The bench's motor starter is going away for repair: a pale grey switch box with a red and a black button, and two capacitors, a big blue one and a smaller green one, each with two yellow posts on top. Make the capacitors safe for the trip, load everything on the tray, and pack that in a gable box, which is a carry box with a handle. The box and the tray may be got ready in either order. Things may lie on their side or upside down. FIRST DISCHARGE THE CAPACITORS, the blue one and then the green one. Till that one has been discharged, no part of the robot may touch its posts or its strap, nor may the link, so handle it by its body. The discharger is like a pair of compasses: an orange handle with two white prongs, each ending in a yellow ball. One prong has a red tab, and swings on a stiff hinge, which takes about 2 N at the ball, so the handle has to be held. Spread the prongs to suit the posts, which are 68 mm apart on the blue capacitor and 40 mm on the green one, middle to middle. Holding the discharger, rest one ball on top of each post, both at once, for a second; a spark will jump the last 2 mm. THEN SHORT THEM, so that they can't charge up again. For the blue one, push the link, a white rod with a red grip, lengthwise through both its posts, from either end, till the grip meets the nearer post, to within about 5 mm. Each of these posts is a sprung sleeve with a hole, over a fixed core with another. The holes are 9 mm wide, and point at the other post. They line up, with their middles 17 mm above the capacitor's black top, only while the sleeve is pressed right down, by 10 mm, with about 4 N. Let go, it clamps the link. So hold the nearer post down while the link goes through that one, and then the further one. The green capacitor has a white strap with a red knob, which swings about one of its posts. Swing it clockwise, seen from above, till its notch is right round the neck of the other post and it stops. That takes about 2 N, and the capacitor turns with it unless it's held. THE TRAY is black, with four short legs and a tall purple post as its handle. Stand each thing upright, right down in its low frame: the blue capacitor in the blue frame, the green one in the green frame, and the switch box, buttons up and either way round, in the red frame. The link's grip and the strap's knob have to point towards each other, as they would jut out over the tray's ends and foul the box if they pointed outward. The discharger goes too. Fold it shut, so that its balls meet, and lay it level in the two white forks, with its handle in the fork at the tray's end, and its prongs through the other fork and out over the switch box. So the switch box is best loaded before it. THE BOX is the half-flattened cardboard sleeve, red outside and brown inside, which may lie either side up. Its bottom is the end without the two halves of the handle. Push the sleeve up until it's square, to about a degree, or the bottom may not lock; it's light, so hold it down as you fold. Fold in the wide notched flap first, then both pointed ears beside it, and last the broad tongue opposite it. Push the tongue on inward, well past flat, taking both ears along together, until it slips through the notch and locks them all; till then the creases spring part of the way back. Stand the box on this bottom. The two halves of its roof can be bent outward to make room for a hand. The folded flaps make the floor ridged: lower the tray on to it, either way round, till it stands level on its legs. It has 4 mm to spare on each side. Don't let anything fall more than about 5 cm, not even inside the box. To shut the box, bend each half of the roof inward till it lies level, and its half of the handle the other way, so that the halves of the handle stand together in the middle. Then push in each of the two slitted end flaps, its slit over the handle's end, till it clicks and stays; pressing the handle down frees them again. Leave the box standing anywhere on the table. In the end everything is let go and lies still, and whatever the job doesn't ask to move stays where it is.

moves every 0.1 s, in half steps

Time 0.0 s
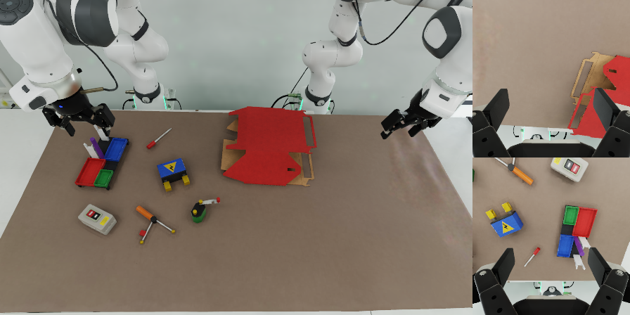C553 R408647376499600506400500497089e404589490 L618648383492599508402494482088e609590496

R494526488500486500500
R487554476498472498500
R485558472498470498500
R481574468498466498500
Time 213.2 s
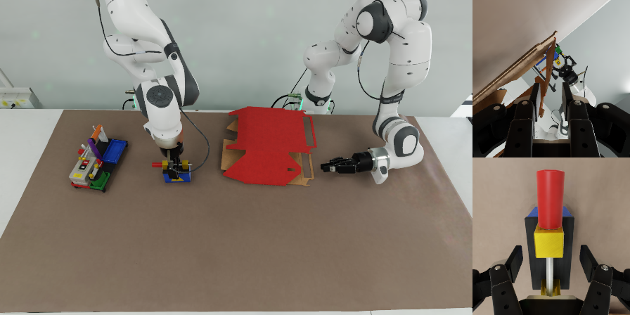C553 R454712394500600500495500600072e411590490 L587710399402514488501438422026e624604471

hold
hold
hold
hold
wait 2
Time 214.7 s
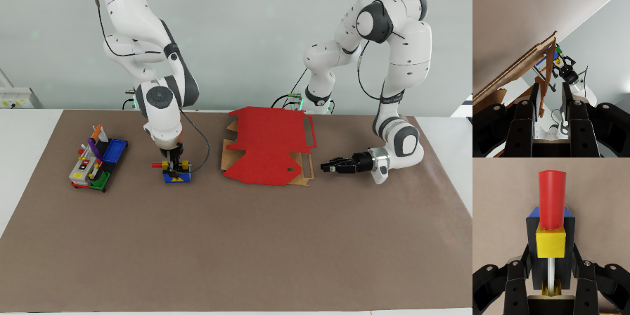C553 R454712393500600500495500600048e411590489 L587710399402514488501438422026e624604471

R502500500500500500460
R502500500500500500460
R502500500
R502500500
R500500500
hold
R498472502500498500490
R496446504500496500490
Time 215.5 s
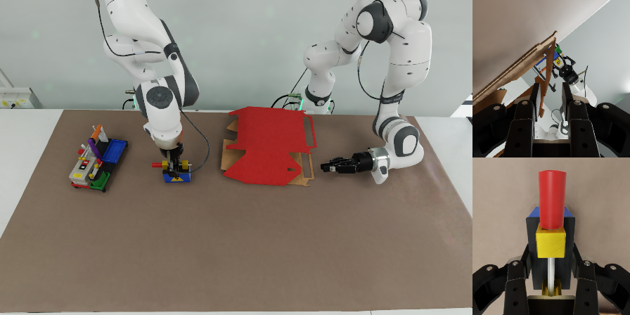C553 R454712393499600501495499600048e411590490 L587710399402514488501438422026e624604471

R478432512498484500490
R460422519498470500490
R437422533496458502490
R425426542496452502490
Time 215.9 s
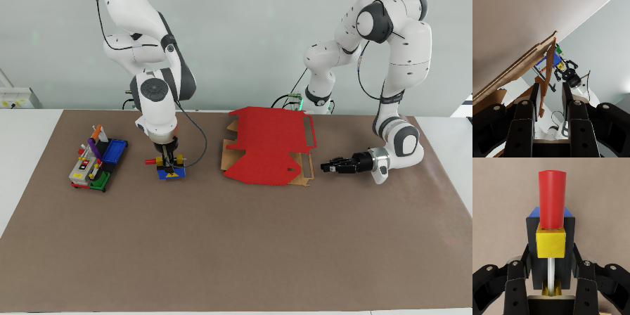C553 R448704394496600501481498598048e410588495 L587710399402514488501438422026e624604471

R421432552496448500490
R419438560498446500490
R419440562498446500490
R421440562498446498490
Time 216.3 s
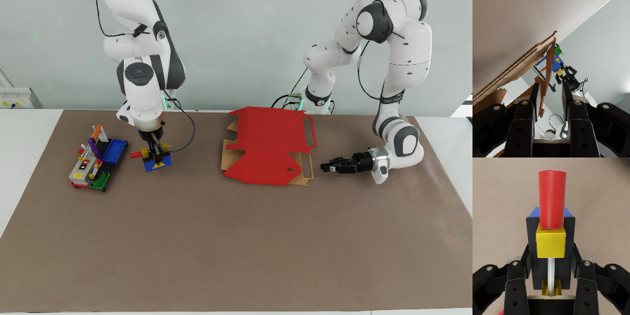C553 R436696399493600501455496589048e409587505 L587710399402514488501438422026e624604471

R421442562498446498490
R421442560498446498490
R423444560498446498490
R423444560498446500490
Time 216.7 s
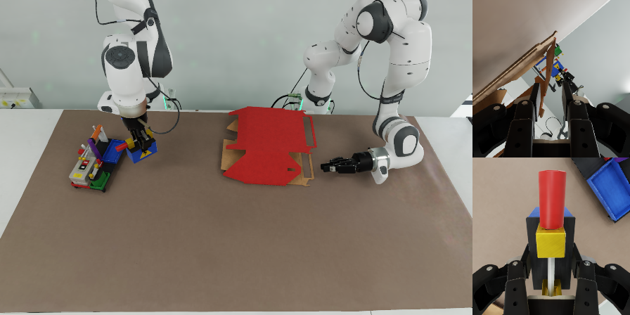C553 R423689404491600500433494574048e407586516 L587710399402514488501438422026e624604471

R423446560498444502490
R423446558498444502490
R421446556498444504490
R421446556498442504490
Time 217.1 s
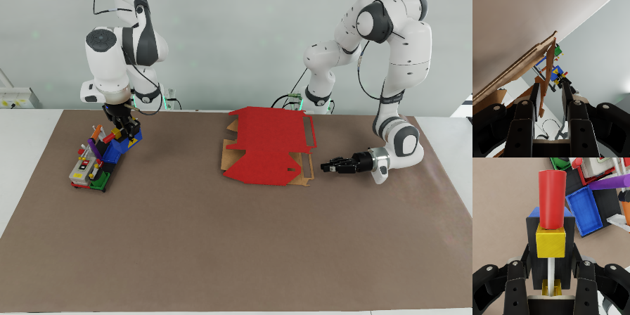C553 R411682410490599500416491553048e405587526 L587710399402514488501438422026e624604471

R427454554496444504490
R433460553496446504490
R447486549496454504490
R459510543496462502490
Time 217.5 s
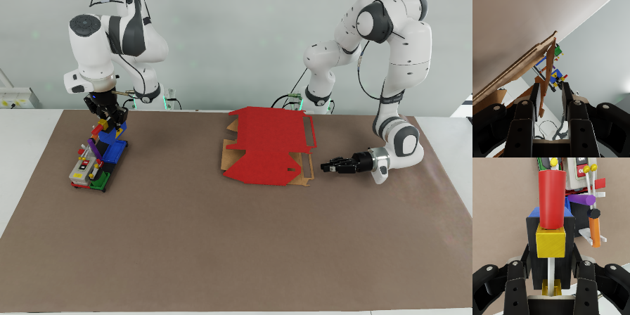C553 R400678415487599498406488532048e403588534 L587710399402514488501438422026e624604471

R471546535496470502490
R479570528496474500490
R486580520494478500490
R492562514494484498490
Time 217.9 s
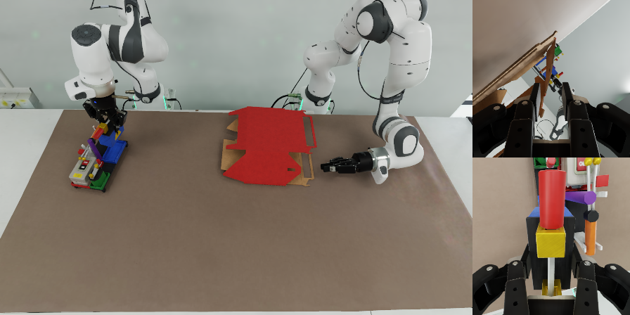C553 R396687419486599498403487522048e402589535 L587710399402514488501438422026e624604471

R492550504494488498490
R490540496494490498490
R488538490494490498490
R488536488494492498490
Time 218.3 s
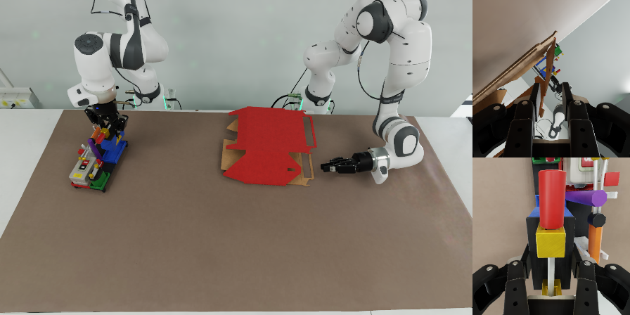C553 R394693419487599498403487520048e401588534 L587710399402514488501438422026e624604471

R488530490494492498490
R490524492494494500490
R490520492494494500490
R490518492494494500490
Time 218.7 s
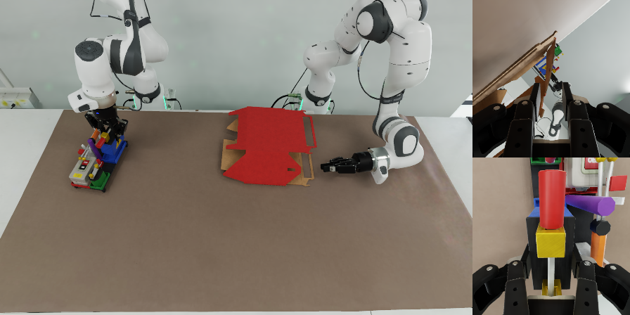C553 R393697418486599498403487519048e401588531 L587710399402514488501438422026e624604471

R490518492494496498490
R488518494494496498490
R490514494494496498490
R490508496494496500490
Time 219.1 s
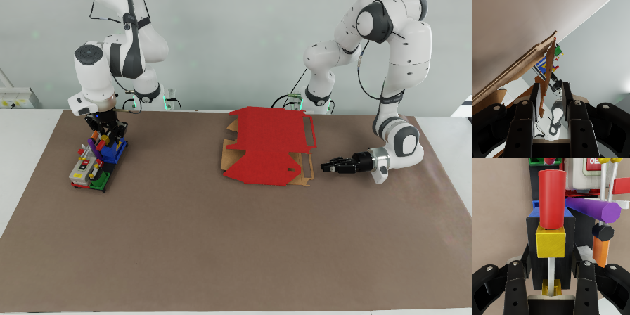C553 R393700417487599498403487519048e401587529 L587710399402514488501438422026e624604471

R492504498494496500490
R494500498494496500490
R494500498494496498490
R494500498494496498490
R494500498494496498490
R494498498494496498490
R494498498494496498490
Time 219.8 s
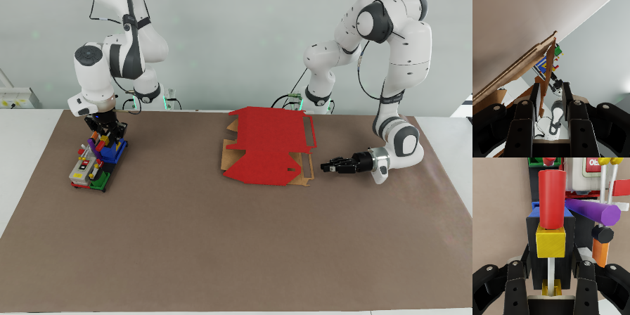C553 R392700417487599497403487519048e401587528 L587710399402514488501438422026e624604471

R496500500496496500490
hold
hold
hold
R498504500
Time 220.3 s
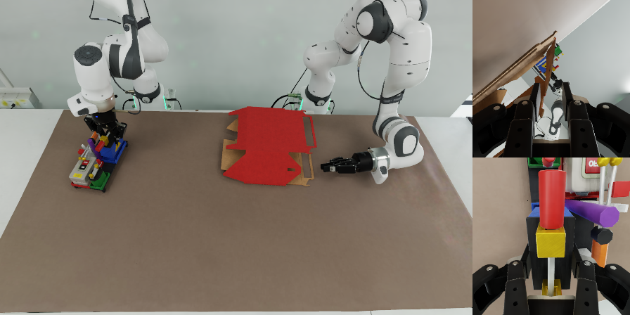C553 R392700417487599497402488518048e401587528 L587710399402514488501438422026e624604471

R498510500
R498514502
R498516502
R502512502
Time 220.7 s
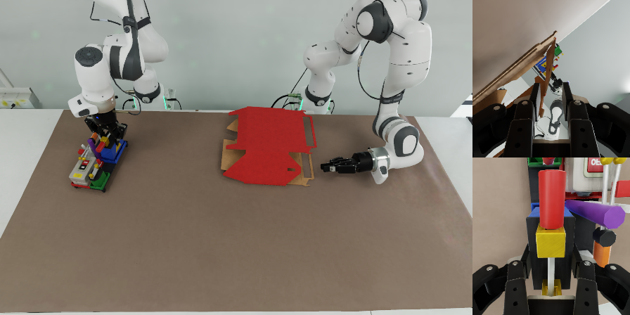C553 R392702417487599496402488518048e401587528 L587710399402514488501438422026e624604471

R504508502
R504504502
R506504502
R506502502
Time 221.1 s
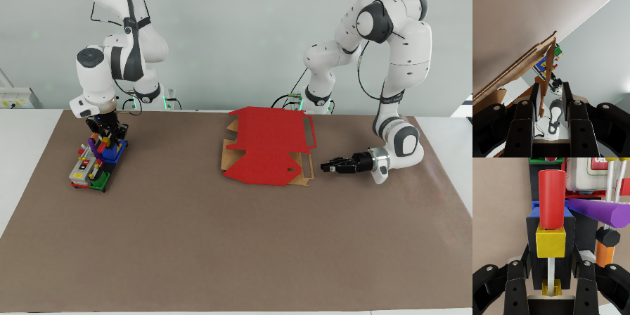C553 R392703418487599496402488517048e401587528 L587710399402514488501438422026e624604471

R508502504
R508506504
R508510504
R508512506
R506516506
R504516504500502494490
R500514502502502490490
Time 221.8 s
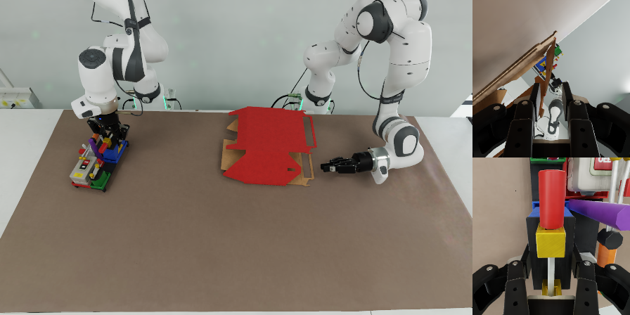C553 R393704418487599495402488516048e401587528 L587710399402514488501438422026e624604471

R498514500504502484490
R498514498506502480490
R502512496507502476490
R504510494507502476490
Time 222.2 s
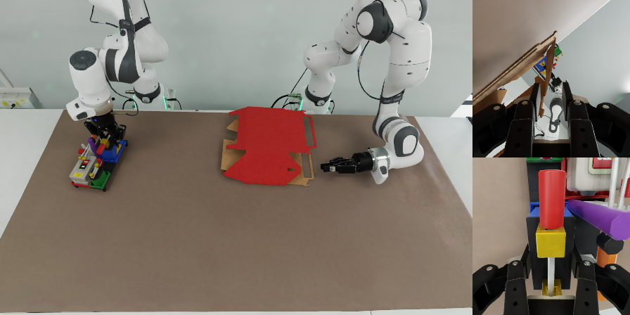C553 R391706418493600497401494516048e400587527 L587710399402514488501438422026e624604471

R508510494506502480490
R510508494506502486490
R512508496506502490490
R514506496506502490490
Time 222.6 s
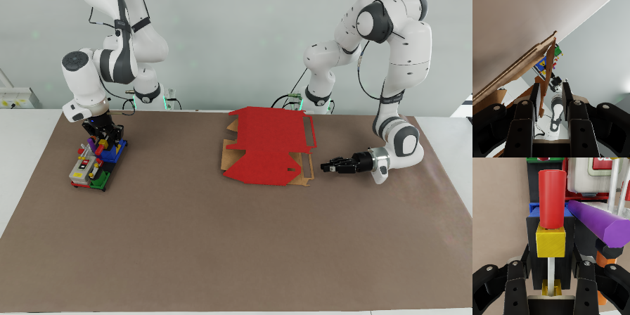C553 R390706418497600498401497516048e400587526 L587710399402514488501438422026e624604471

R514506496504502490490
R514506496504502492490
R514506496504502492490
R514506496504502492490
R514506496504502492490
R514506498504502492490
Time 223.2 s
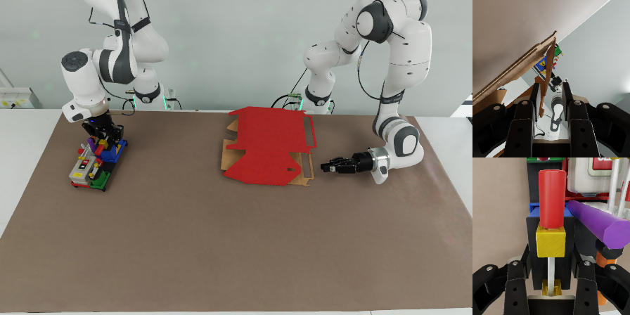C553 R390706418497600498401497516048e399587525 L587710399402514488501438422026e624604471

R514506498504502492490
R514506498504502492490
R514506498504502492490
R514506498504502494490
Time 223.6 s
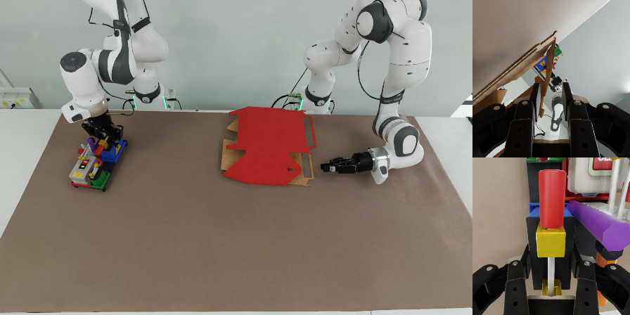C553 R390706418498600498401498515048e399587525 L587710399402514488501438422026e624604471

R514504498504502494490
R514504498502502494490
R514504498502502494490
R514504498502502494490
R508502500502502494514 L476500501
R500500502502502494507 L452500503
